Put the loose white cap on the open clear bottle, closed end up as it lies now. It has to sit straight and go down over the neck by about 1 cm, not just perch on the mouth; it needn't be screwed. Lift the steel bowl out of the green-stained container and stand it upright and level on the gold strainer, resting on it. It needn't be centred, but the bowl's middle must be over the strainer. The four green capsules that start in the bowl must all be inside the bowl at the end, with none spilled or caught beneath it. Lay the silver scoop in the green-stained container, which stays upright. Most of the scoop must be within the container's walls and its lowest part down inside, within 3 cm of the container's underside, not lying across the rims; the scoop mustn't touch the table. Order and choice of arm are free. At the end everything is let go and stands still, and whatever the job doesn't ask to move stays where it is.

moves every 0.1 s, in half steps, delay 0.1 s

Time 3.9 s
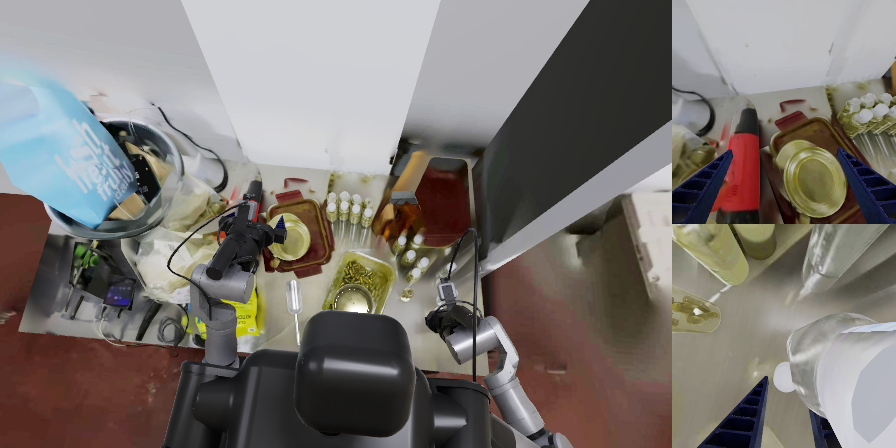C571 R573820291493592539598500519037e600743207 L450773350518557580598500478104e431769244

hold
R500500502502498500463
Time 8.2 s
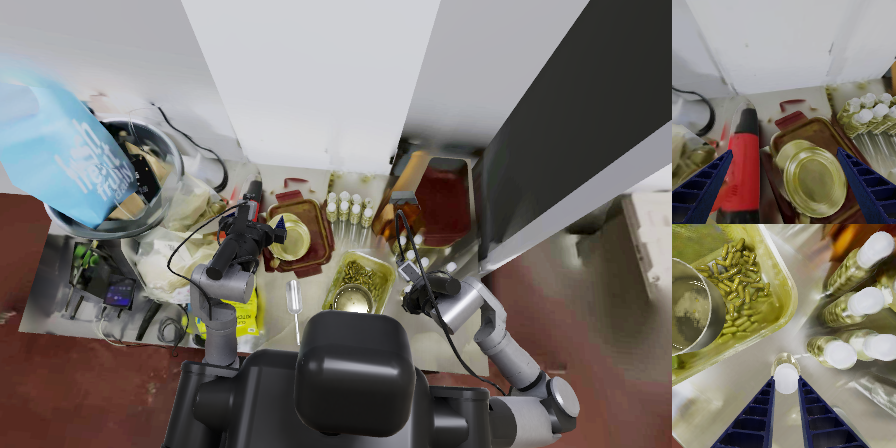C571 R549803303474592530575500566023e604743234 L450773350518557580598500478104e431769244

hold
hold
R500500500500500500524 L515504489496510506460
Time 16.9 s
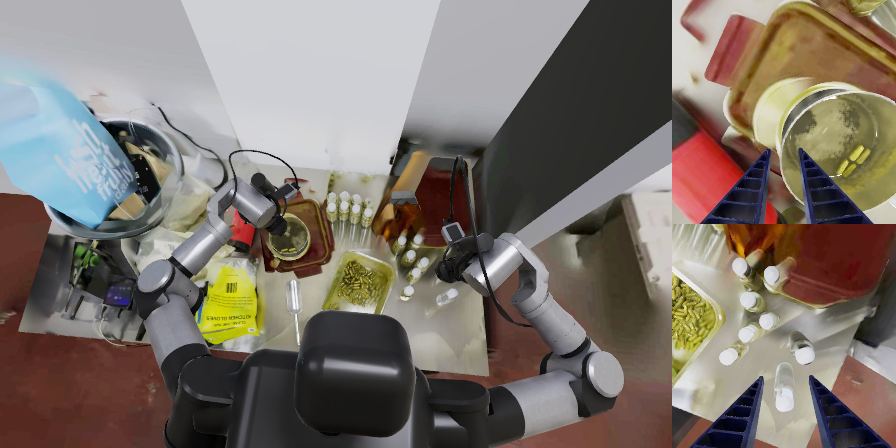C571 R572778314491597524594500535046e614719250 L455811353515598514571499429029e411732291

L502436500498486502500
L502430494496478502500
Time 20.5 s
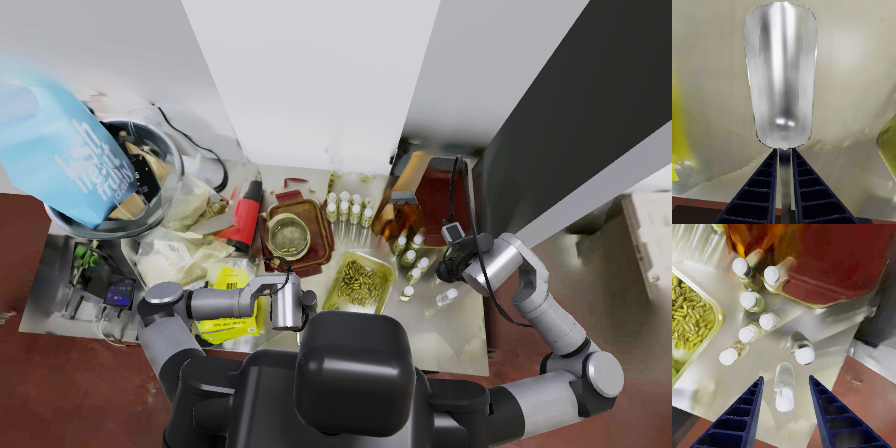C571 R572778314491597524594500535046e614719250 L471823284500600501599500512010e407744279

L500500500500500500491
L500500500500500500491
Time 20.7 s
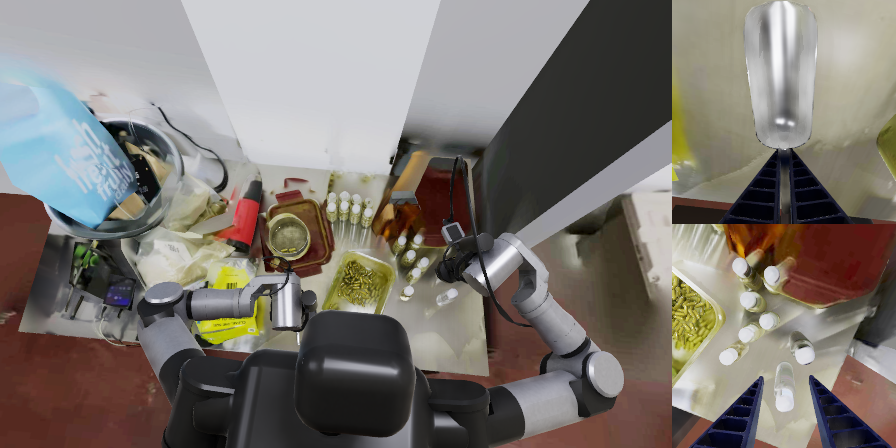C571 R572778314491597524594500535046e614719250 L471823284500600501599500512010e407744280

L500500500500500500491
L508478502
L516454505
L545424517502502498491
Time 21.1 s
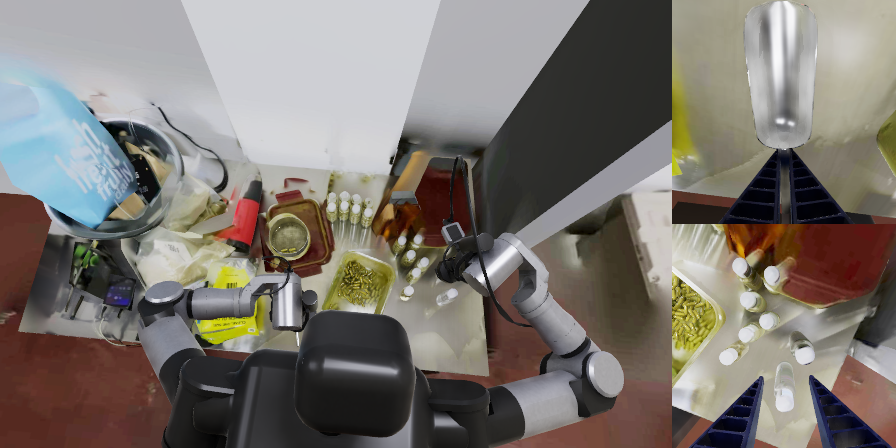C571 R572778314491597524594500535046e614719250 L471820284499600500599501512010e408744281

L565410522502504498491
L584406529502506498491e579460575
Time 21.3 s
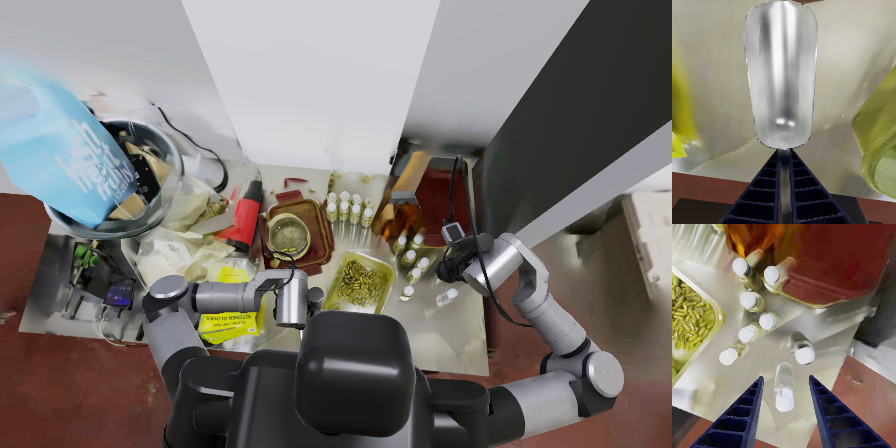C571 R572778314491597524594500535046e614719250 L478810286499600500599501511010e414741287

L590412532e589448578
L602448540504506500491
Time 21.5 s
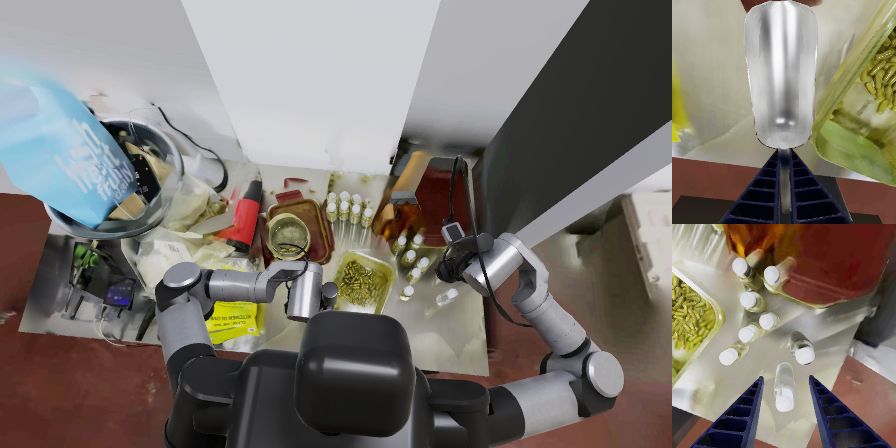C571 R572778314491597524594500535046e614719250 L484803287500600499600500510010e421739292

L614482539502506498491
L608506533
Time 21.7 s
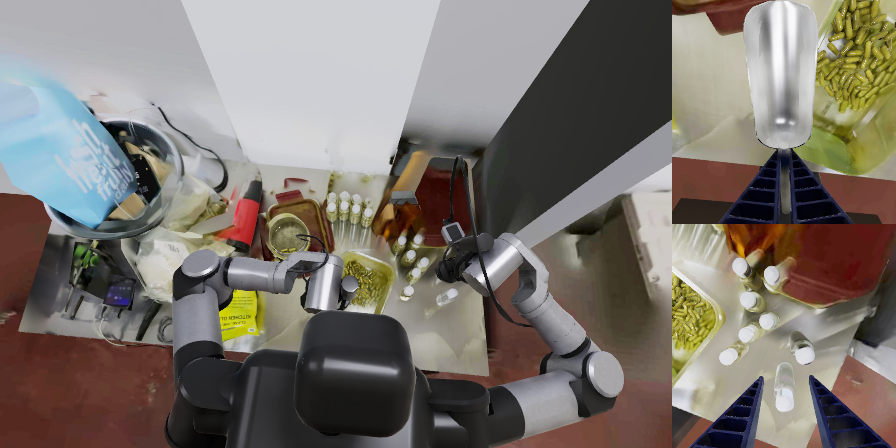C571 R572778314491597524594500535046e614719250 L496799291500600500600500507010e432736297

L600516532502502500491e597468518
L573516525e573462517
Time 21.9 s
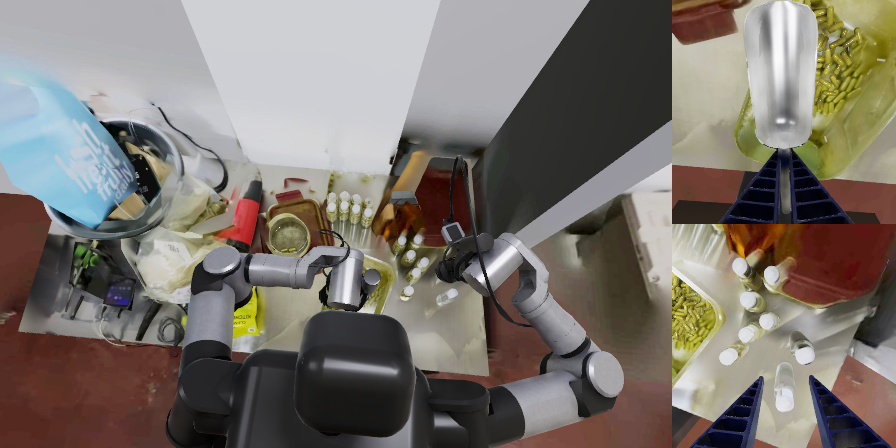C571 R572778314491597524594500535046e614719250 L507800294501600500600499506010e442734299

L549510523
L521506511
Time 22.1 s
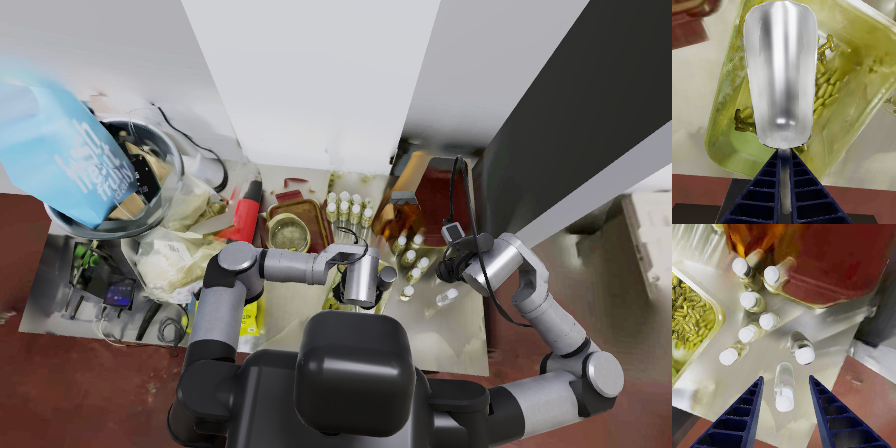C571 R572778314491597524594500535046e614719250 L514802296501600501600499506010e449731300

L508500504
hold
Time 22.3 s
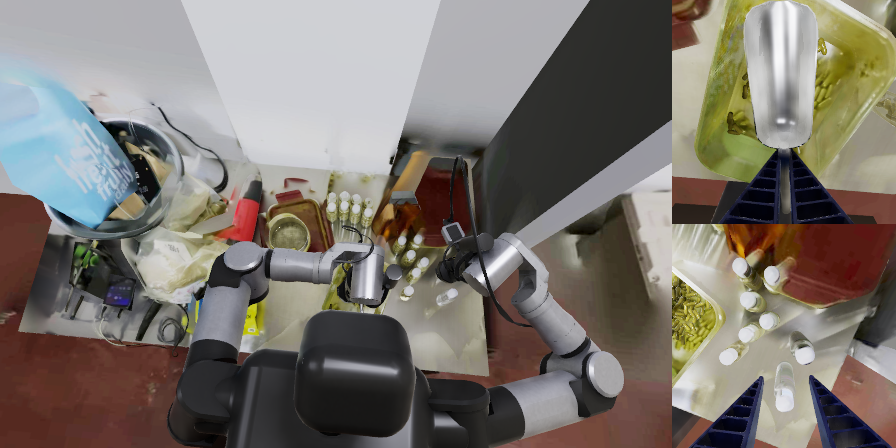C571 R572778314491597524594500535046e614719250 L516802297501600501600499506010e451731300

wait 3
L500520500
L500540498500496500491
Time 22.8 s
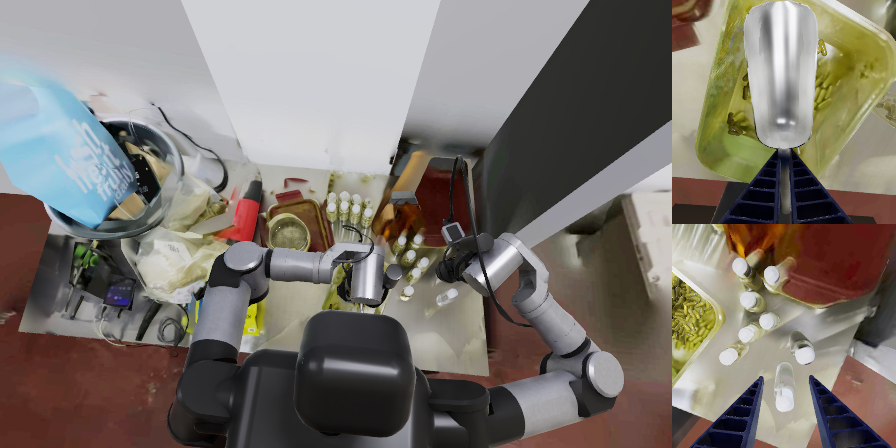C571 R572778314491597524594500535046e614719250 L516803297501600502600499506010e451731300

L496560494
L498566496e502514492
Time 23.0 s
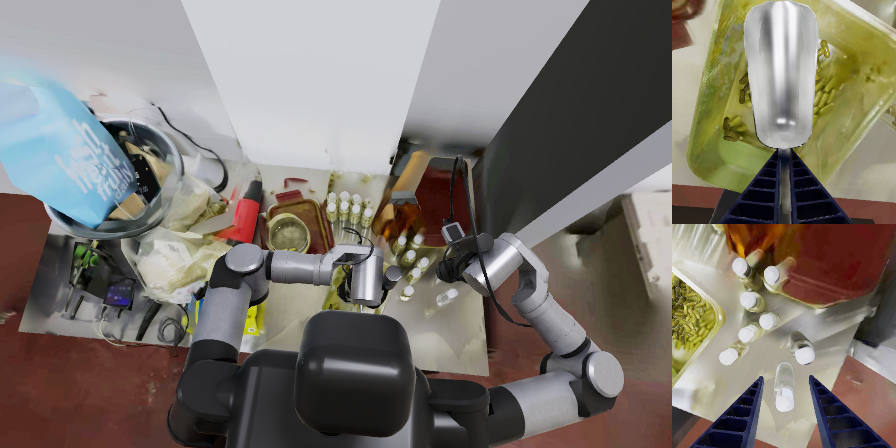C571 R572778314491597524594500535046e614719250 L516807297501600502600499507010e451733299

L496556496e504508494
L496538500
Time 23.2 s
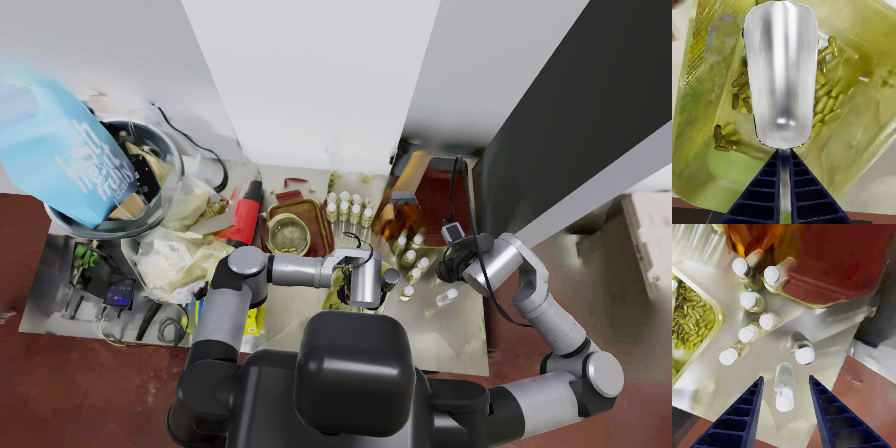C571 R572778314491597524594500535046e614719250 L516814297501600501600499508010e451734298

L500530500
L500528498
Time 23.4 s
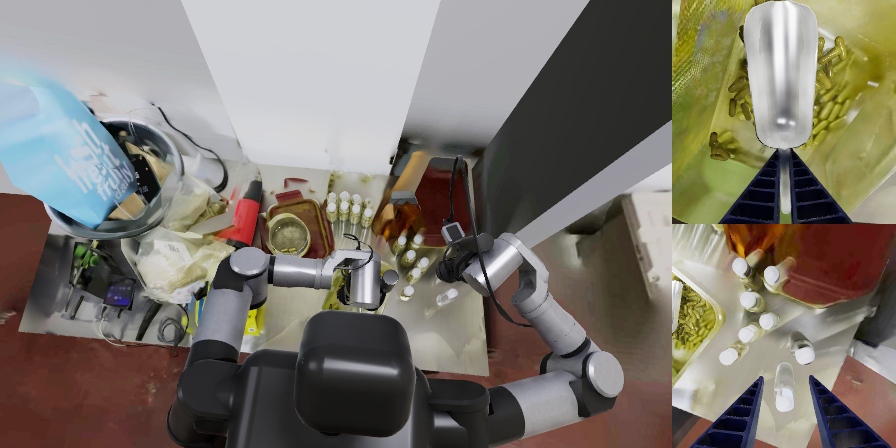C571 R572778314491597524594500535046e614719250 L516817297501600501600499508010e451735297

L500516498
L498506498
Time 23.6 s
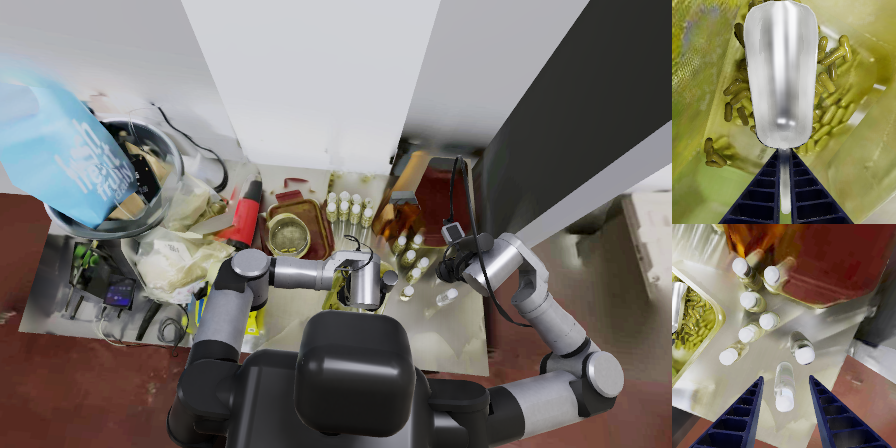C571 R572778314491597524594500535046e614719250 L516820297500600501600500508010e452736297

hold
hold
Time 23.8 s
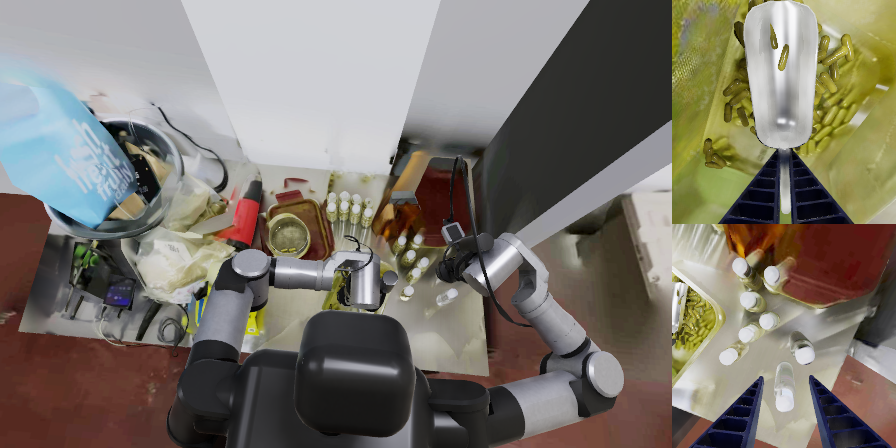C571 R572778314491597524594500535046e614719250 L515820297500600501600500508010e452736297

L500500500500500500523
L500500500500500500523
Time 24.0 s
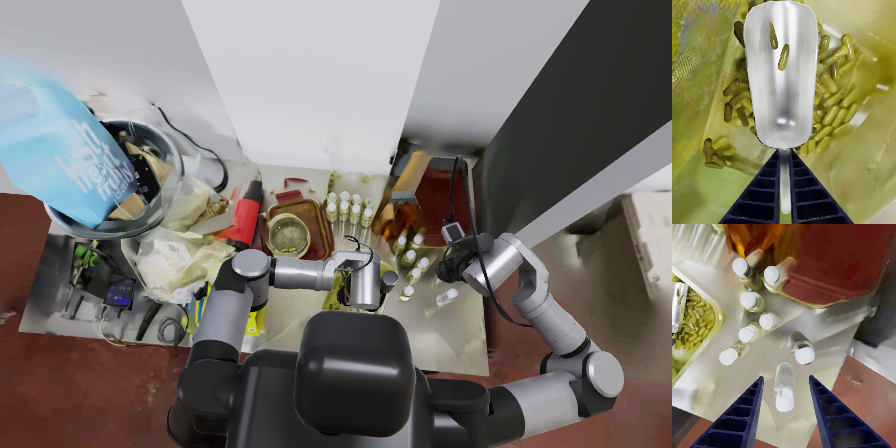C571 R572778314491597524594500535046e614719250 L516820297500600501600500508012e452736297

L500500500500500500518
hold
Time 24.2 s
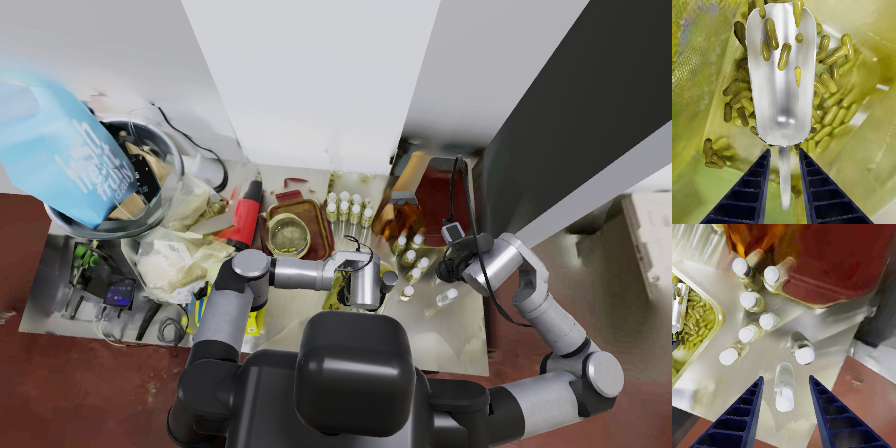C571 R572778314491597524594500535046e614719250 L516820297500600501600500508032e452736297

hold
hold
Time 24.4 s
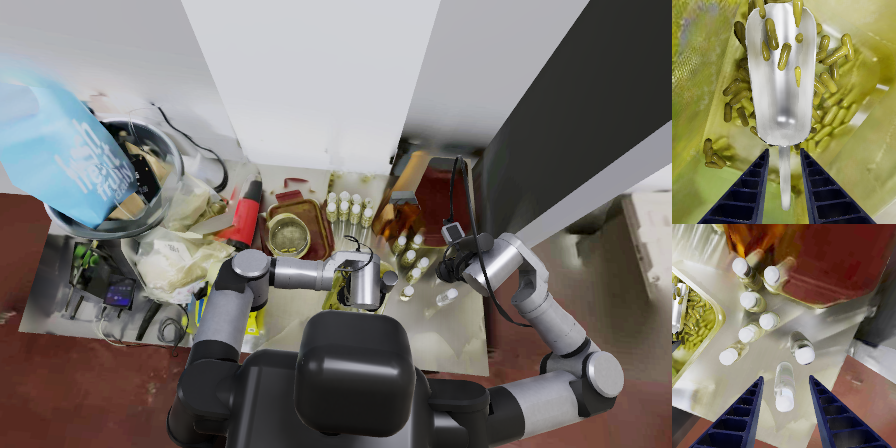C571 R572778314491597524594500535046e614719250 L516820297500600501600500508032e452736297

hold
L500476500
L500452500
L496414504
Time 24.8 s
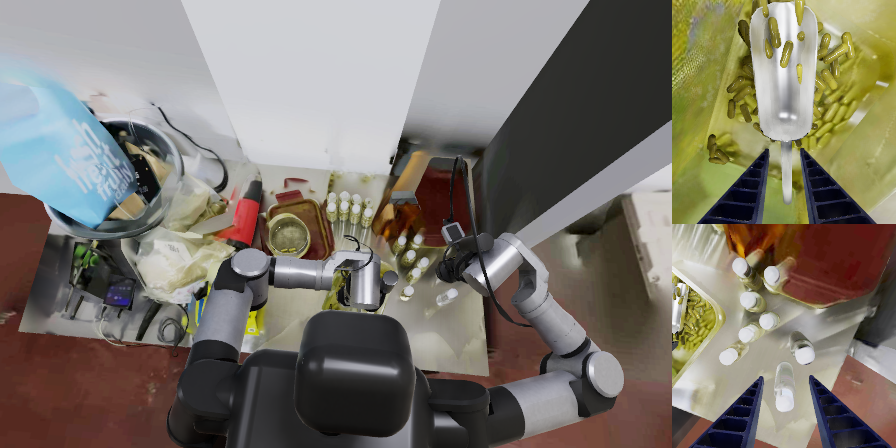C571 R572778314491597524594500535046e614719250 L515817296500600501600500508032e451735298

L488392503
L472392506
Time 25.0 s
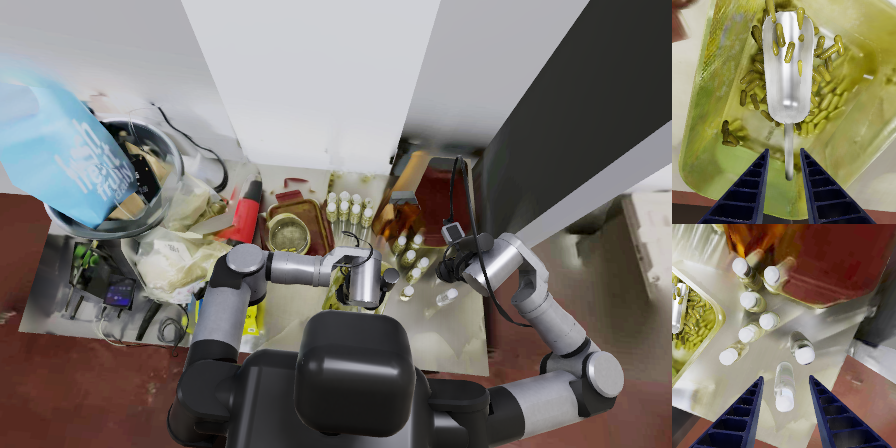C571 R572778314491597524594500535046e614719250 L514808296499600501600500508032e450731300

L454406505
L454436505e454446523
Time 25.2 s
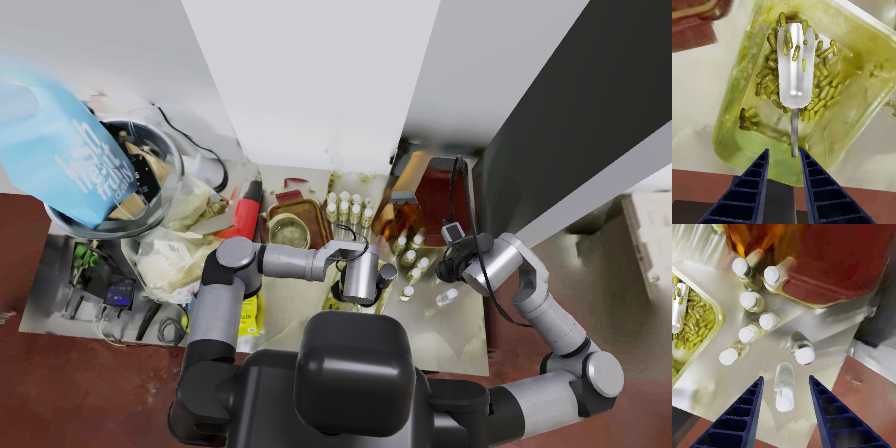C571 R572778314491597524594500535046e614719250 L510797297500600501600500508032e446726302

L466458504e465448518
L482480505
